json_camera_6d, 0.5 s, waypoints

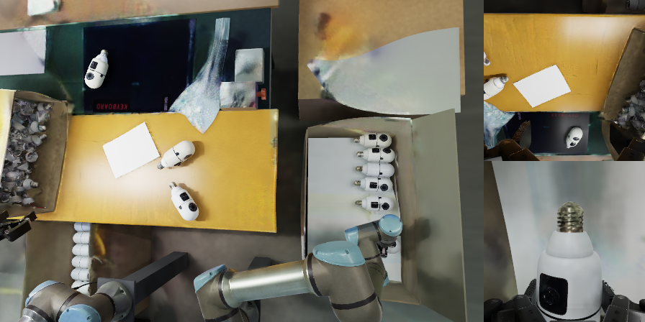R 609 362 1393, 27 44 86, 22 -89 39, 69. L -628 150 912, 18 -40 90, -98 0 20, 88. Camera 1192, -19 -6 -98
{"right": {"position": [0.609, 0.362, 1.393], "rotation": [-0.936, -0.084, 0.343, 0.222, -0.894, 0.388], "gripper": 0.069}, "left": {"position": [-0.628, 0.150, 0.912], "rotation": [0.075, 0.915, 0.396, -0.981, -0.004, 0.196], "gripper": 0.088}}

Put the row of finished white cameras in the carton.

{"right": {"position": [0.623, 0.415, 1.428], "rotation": [-0.963, 0.045, 0.267, 0.090, -0.877, 0.472], "gripper": 0.029}, "left": {"position": [-0.628, 0.150, 0.912], "rotation": [0.075, 0.915, 0.396, -0.981, -0.004, 0.196], "gripper": 0.088}}
